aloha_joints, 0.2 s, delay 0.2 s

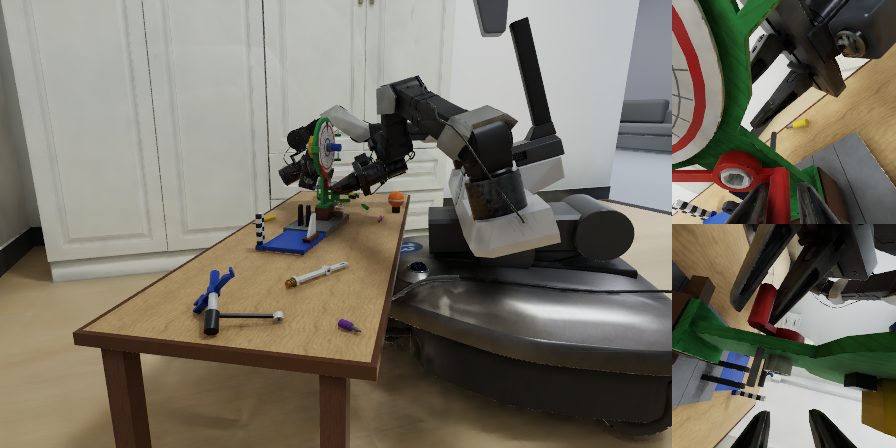R joints 11 163 -151 88 80 138, 394 -77 433, -27 96 -8, -25 2 97, 28. L joints -68 156 -100 -23 79 6, 323 -82 397, 88 25 -40, -8 -76 -64, 20. Camera 76 1048 600, 21 -95 -25, -98 -21 0
[-1.187, 2.724, -1.737, -0.397, 1.387, 0.105, 0.21, 0.199, 2.847, -2.644, 1.527, 1.394, 2.416, 0.29]

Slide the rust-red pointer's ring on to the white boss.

[-1.221, 2.715, -1.786, -0.220, 1.424, -0.017, 0.22, 0.199, 2.847, -2.644, 1.527, 1.394, 2.416, 0.30]
